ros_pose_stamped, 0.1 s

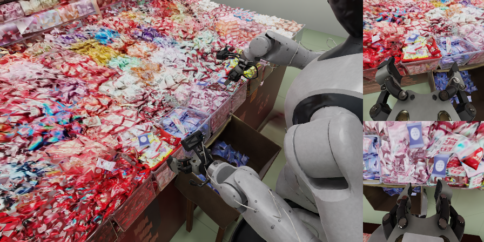R 447 -257 235, 46 7 -88, 4 -100 -6, 59. L 358 232 242, 95 -17 -26, -18 -98 1, 121. Camera 41 650 882, 44 -58 -69, -79 -61 0
right_pose: {position: {x: 0.4470, y: -0.2569, z: 0.2352}, orientation: {x: -0.971, y: -0.012, z: -0.238, w: 0.032}}
right_gripper: {position: 0.0590}
left_pose: {position: {x: 0.3582, y: 0.2316, z: 0.2419}, orientation: {x: 0.789, y: -0.068, z: 0.607, w: 0.058}}
left_gripper: {position: 0.1206}

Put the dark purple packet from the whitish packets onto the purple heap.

right_pose: {position: {x: 0.4798, y: -0.2923, z: 0.2411}, orientation: {x: -0.990, y: 0.022, z: -0.140, w: 0.000}}
right_gripper: {position: 0.0579}
